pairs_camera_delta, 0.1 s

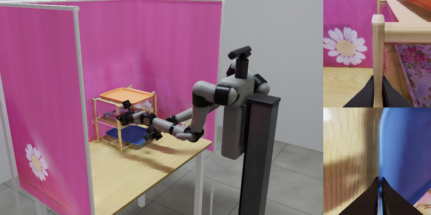R -90 209 2130, -55 58 60, -63 -76 16, 4. L -261 61 1983, -79 -4 61, 60 -28 75, 10. Base. Camera 965, 0 -94 -34

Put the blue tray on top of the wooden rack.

R: position x=+6 y=-7 z=-14 rotation rx=+0.4 ry=-0.6 rz=+1.0 grip=-4 | L: position x=+0 y=+0 z=+0 rotation rx=+0.0 ry=+0.0 rz=+0.1 grip=-10 | base forward=+0 left=+0 turn_left=+0.0
